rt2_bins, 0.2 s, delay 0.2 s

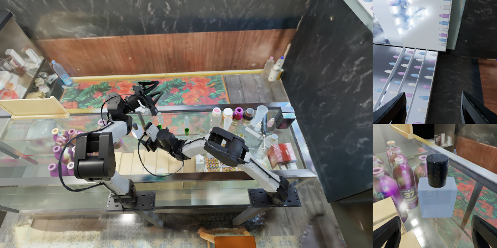R 307 268 54, 54 80 -27, 83 -56 1, 74. L 383 169 308, 48 -87 14, -1 -17 -99, 57. Camera -186 48 922, 54 1 -84, -2 -100 -3

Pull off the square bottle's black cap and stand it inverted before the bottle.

0 134 136 126 129 128 128 62 124 119 128 128 128 121 105
